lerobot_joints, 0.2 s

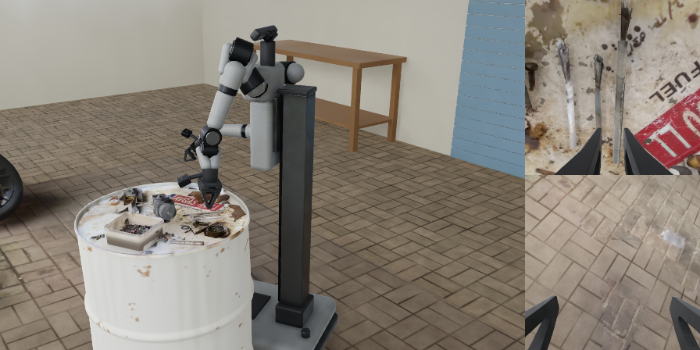R joints 6 15 1 -97 -1 41 1, 579 -295 -87, 71 -17 -68, -1 -97 24, 89. L joints -53 119 -108 -106 103 18 0, 40 482 37, 5 4 -100, 65 -76 0, 17. Torso joints 680. Base. Camera -846 2034 794, 38 -86 -34, -91 -40 0
{"right_j1.pos": 6.5, "right_j2.pos": 14.9, "right_j3.pos": 0.7, "right_j4.pos": -97.0, "right_j5.pos": -0.6, "right_j6.pos": 40.9, "right_j7.pos": 1.1, "right_grip.pos": 99, "left_j1.pos": -53.2, "left_j2.pos": 118.9, "left_j3.pos": -107.7, "left_j4.pos": -106.3, "left_j5.pos": 103.0, "left_j6.pos": 18.3, "left_j7.pos": 0.0, "left_grip.pos": 18, "t1.pos": 680.0, "forward.pos": 0.0, "left.pos": 0.0, "turn_left.pos": 0.0}

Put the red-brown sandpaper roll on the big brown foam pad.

{"right_j1.pos": 6.5, "right_j2.pos": 14.9, "right_j3.pos": 0.7, "right_j4.pos": -97.0, "right_j5.pos": -0.6, "right_j6.pos": 40.9, "right_j7.pos": 1.1, "right_grip.pos": 99, "left_j1.pos": -53.0, "left_j2.pos": 119.6, "left_j3.pos": -103.0, "left_j4.pos": -100.2, "left_j5.pos": 108.3, "left_j6.pos": 26.4, "left_j7.pos": -3.7, "left_grip.pos": 19, "t1.pos": 680.0, "forward.pos": 0.0, "left.pos": 0.0, "turn_left.pos": 0.0}
